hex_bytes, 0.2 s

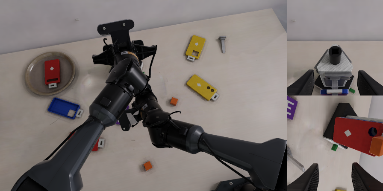R -12 618 263, -21 69 70, -25 -73 64, 40. L -62 505 363, -15 61 78, 98 0 18, 55. Camera 764, 0 92 38, 100 0 0

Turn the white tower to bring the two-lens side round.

7E47BA82481F81F6639647F980B92C80F8047F271A
